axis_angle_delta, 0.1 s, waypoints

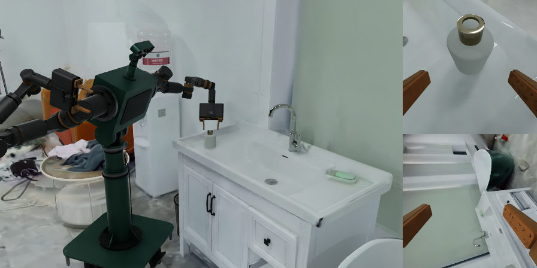R 261 -503 452, 96 0 -28, -28 2 -96, 72. L 426 355 94, 22 -67 -71, -95 -32 1, 72. Base. Camera 1135 -1617 819, -34 88 -34, 93 36 0

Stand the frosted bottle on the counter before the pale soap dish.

right position: 0.0 0.0 0.0; rotation: 0.86 0.45 0.23 0.1
left position: 0.2 -0.6 -0.4; rotation: 0.68 0.30 -0.67 0.6
base: 0.0 0.0 -0.1
